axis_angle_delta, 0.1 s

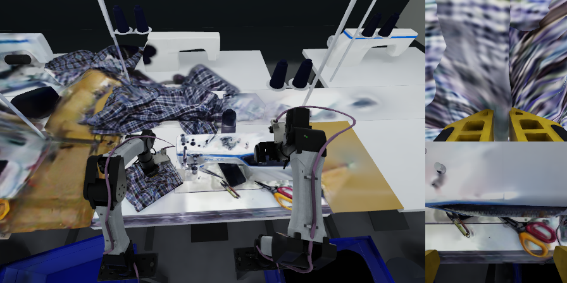R 274 -290 307, 46 2 -89, 3 -100 -1, 94. L 379 209 35, -1 1 -100, -84 -55 0, 10. Camera -118 -48 891, 62 -4 -78, -6 -100 1

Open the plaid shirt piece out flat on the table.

left position: 0.0 0.1 -1.0; rotation: -0.05 -0.31 0.95 0.4; gripper: 0.0
